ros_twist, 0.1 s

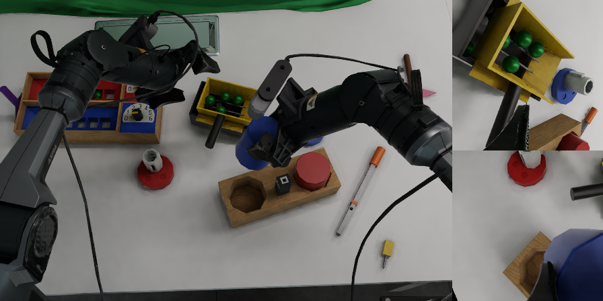R 285 -36 211, 15 55 -82, 85 -50 -18, 64. L 408 78 194, 26 -60 -76, 20 -74 65, 84. Camera -13 15 858, 39 2 -92, -4 -100 -4

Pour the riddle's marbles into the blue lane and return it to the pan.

right_twist: {linear: {x: -0.138, y: -0.052, z: -0.056}, angular: {x: -0.62, y: -0.17, z: 0.68}}
right_gripper: {position: 0.052}
left_twist: {linear: {x: -0.032, y: -0.032, z: -0.090}, angular: {x: 0.84, y: -0.36, z: -0.67}}
left_gripper: {position: 0.085}
